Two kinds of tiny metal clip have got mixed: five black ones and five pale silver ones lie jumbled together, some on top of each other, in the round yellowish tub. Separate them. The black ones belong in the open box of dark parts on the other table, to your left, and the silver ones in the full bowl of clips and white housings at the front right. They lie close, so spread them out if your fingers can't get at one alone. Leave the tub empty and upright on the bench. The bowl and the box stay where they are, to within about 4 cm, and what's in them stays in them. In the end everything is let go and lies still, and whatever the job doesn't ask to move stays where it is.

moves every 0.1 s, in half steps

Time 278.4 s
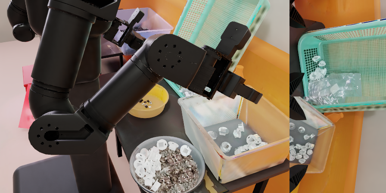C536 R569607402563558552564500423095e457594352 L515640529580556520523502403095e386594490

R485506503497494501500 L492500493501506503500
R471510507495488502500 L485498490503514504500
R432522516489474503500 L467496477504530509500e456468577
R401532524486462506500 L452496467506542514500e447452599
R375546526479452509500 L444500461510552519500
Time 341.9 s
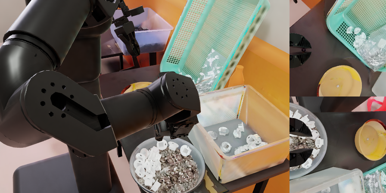C536 R516649400490587549598500519028e464560319 L491642531541588476452498412007e390557553

R493500517500496500500 L502478640504474502493
R488498539500490500500 L504478636501474503493
R483496557500486500500 L503478638502472501493
R474492582503480499500 L505476639504472502493
R468494594503476499500 L506474637502474501493
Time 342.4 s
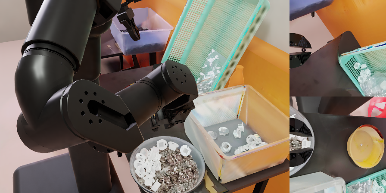C536 R512648414485587547595500531028e473565322 L491637565543589487474498403007e390555553

R466496605502474501500 L508474641502474501493
R469498608502472501500 L506476640502472501493
R475500614503472499500 L505484639502472501493e538490523
R478506613503474499500 L500494639502474501493e544488524
R479510614502474501500 L497506637502474501493
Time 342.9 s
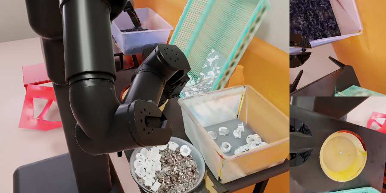C536 R505649438475587542586500551028e486582335 L492634597544590497495499400007e398552559

R483514611502474501500 L495514636501474503493
R485522608503474499500 L494536622501476503493
R483528600500472500500 L497550607504478502493
R480538583500476500496 L501574562500488500493
R482544572500480500500 L504588531
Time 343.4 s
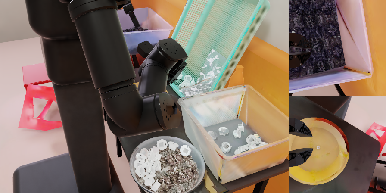C536 R501655463465587536572500570028e496595360 L490645624541591506513500401007e414559561

R481552556500482500490 L501580512
R482552550500482500491 L500564504
R488548530500490500494 L502542505
R492538519500494500500 L502532501
R496530507 L502514501501500498521
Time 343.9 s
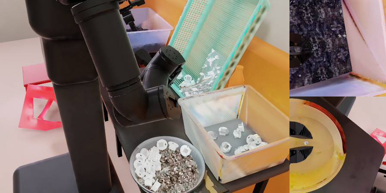C536 R497668473461587531563500578018e498598372 L490661626542591506514500401009e422568558

R499522506 L502502501501500498521
R499512502 L499500502500500500517
R498504504 L499498502500500500507
R498500504
R498500504
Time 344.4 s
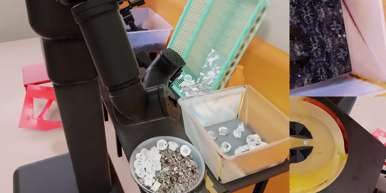C536 R497670473461587531563500578018e498598373 L490661626542591506514500401027e422568558

R498498504
R498498504
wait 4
R499506502 L501488498
R497510501 L501476498
R498512499 L501446498
R498512499 L500424496
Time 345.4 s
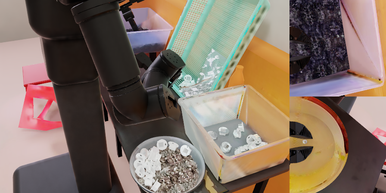C536 R497671474461587531563500578018e497599374 L490653625542591506514499401027e417564559

R498508499 L497398489
R498504499 L494386478
R498502499500500500483 L490398467502502501514
R498500499500500500483 L488418459502502501514
R499500497500500500490 L484452466499502502515
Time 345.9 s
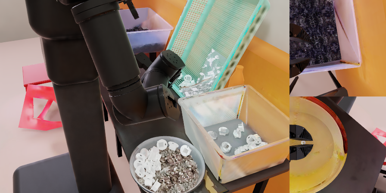C536 R496671475461586532562499578009e497599374 L488628619543590506514500401039e405548562

R501504494498502499493 L486474479501502503508
R500488496498502499493 L491494488
R502470496499502502493 L497498496
R517442486502512501493
R534424471501522498493
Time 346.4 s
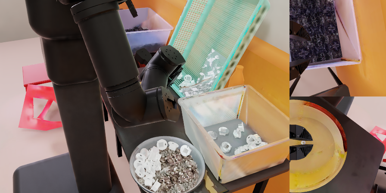C536 R498666472462587532566501575009e497598371 L487626617542590506513500401044e402546562

R530438469501518498493
R523456478503512499493
R514480487502506501493
R505492498
R499496502
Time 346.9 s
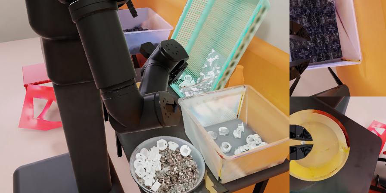C536 R503658467466587536573500569009e496596364 L487626617542590506514500401044e402546562

hold
R501496503
R501496503
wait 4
R499494488500504500493
R499490477500508500493
R501482444498516499493
R502474421498524499493
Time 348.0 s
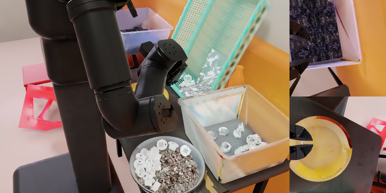C536 R503655462468587538577500564008e493595359 L487626617542590506514500401044e402546562

R505474394498530499493
R506476378500532500493
R517486371497534501493
R525492370497534501493
R534500369498534499493
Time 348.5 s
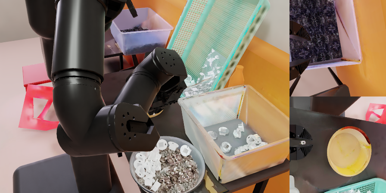C536 R508650430482587546593500536008e478578331 L487626617542590506514500401044e402546562

R539504369496536498493
R545510370496536500493
R547512371496536500493
R551518371494538499493
R547520375496538500493
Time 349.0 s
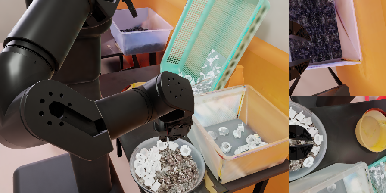C536 R518651401496588548600501508008e461563321 L487626617542590506514500401044e402546562

R539536398498532499493
R528550418498526499493
R515554447497520501493
R510552465497516501493
R505540487500508500493
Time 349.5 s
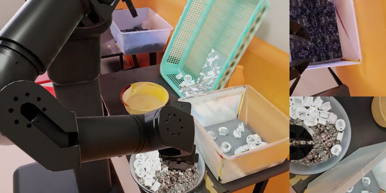C536 R525662383507588546599500486008e454564323 L487626617542590506514500401044e402546562

R500532496
R501516503500500500521
R500506500500500500521
R502502501500500500518
R500502500500500500507
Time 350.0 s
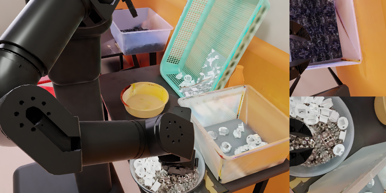C536 R525666383507588546599500484027e454566323 L487626617542590506514500401044e402546562

hold
hold
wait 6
R500488500
R498476499
R496446498500500500509
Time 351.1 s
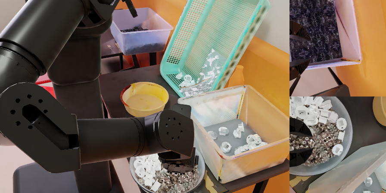C536 R524663383507588546599500485029e453564323 L487626617542590506514500401044e402546562

R493422496500500500509
R495412497501500498513
R494412494498500499509
R496436495498500499508
R498458499
